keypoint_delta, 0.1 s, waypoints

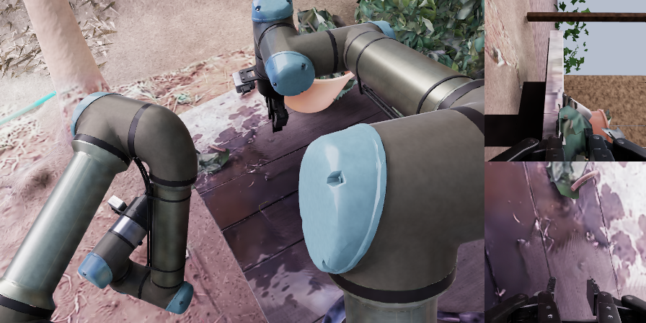R 23 730 619, 0 100 -1, -22 1 97, 38. L -236 820 547, 49 0 87, 0 -100 0, 22. Camera 833, -6 82 57, 100 8 0

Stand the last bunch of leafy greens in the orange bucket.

R560500420501500496499500504 L500500500498522501498479501
